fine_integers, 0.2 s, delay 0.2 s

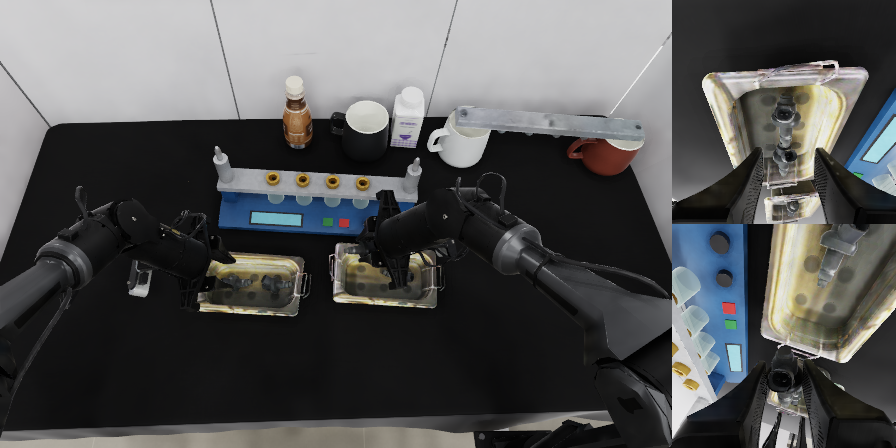R 315 -94 105, 23 43 -87, -96 -5 -28, 27. L 303 136 70, 7 -45 -89, 99 -8 12, 38. Camera -1 -10 755, 49 -5 -87, -7 -100 2
31541,-9370,10480,-19672,17631,1549,2689,30340,13605,6981,20333,18153,-3497,3782

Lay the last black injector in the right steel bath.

30977,-9739,8556,-18749,20481,3495,0,30332,13606,6975,20323,18176,-3512,3919
